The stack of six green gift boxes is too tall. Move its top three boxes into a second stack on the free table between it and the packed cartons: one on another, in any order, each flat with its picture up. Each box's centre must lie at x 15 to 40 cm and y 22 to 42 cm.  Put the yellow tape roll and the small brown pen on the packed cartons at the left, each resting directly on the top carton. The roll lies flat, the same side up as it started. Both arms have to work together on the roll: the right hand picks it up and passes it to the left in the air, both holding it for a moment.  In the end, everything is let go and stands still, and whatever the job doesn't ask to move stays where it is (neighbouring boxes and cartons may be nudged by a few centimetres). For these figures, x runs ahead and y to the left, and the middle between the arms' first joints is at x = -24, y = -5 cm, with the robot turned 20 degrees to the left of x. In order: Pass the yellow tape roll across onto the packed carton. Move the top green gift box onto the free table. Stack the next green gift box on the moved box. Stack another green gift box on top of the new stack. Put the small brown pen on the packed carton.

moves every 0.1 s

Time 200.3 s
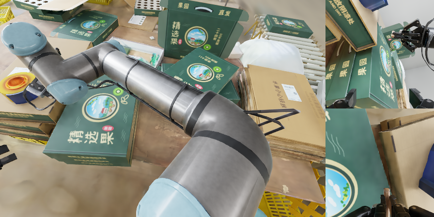C554 R412624359480591536410468530009 L391630296569528567539408498087

R414498448499502507491
R423499449499501507491
R439500458499501505491
R459500470499500504491
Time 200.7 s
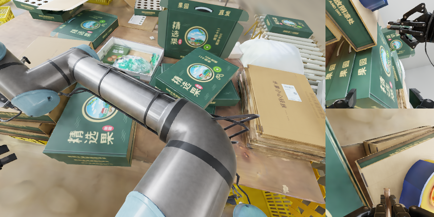C554 R391623346474590536413462532009 L391630296569528567539408498087

R476500482
R488500491
R495501496
R498501498
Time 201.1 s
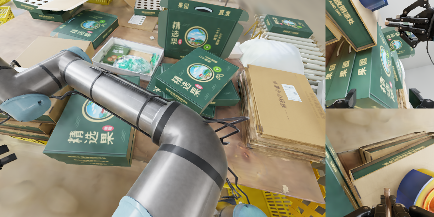C554 R387623343473589536414461532009 L391630296569528567539408498087

hold
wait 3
R499505503
R498511505
R497513506
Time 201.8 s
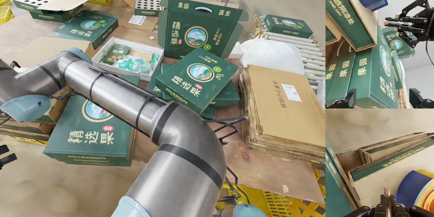C554 R386624343472589536414461532009 L391630296569528567539408498087

R496517508
R496519509
R496516508
R497513506
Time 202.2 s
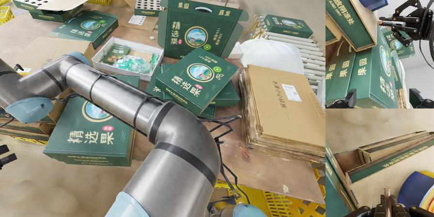C554 R385628344473589536414461532009 L391630296569528567539408498087

R498510505
R498508504
R499507504
R499506504
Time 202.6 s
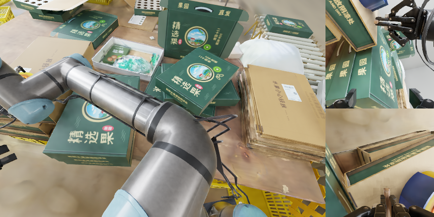C554 R384630345473589536414461532009 L391630296569528567539408498087

R499504503500501499519
R500503503500501499519
R500501502500501500519
R501500502501500500519
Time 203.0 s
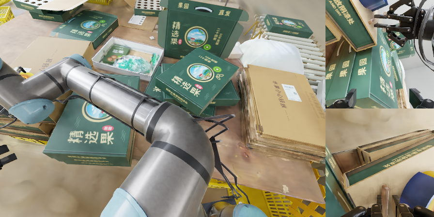C554 R384631346473589536414461532025 L391630296569528567539408498087

R501500501501500500508
hold
hold
hold
